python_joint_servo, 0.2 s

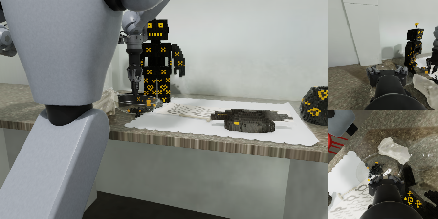R joints -123 -78 77 99 41 -17 -55, 409 -24 72, -2 -1 -100, 70 71 -2, 19. L joints 100 -62 -73 -135 -40 35 22, 416 330 221, 92 -26 -29, -27 -96 -1, 90. Camera -607 -448 270, 93 27 -24, 28 -96 0
right.servo_j([-2.138, -1.368, 1.345, 1.728, 0.712, -0.305, -0.961])
right.gripper.move(0.019)
left.servo_j([1.747, -1.074, -1.274, -2.363, -0.694, 0.605, 0.389])
left.gripper.move(0.090)

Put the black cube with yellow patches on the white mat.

right.servo_j([-2.121, -1.358, 1.349, 1.723, 0.711, -0.293, -0.971])
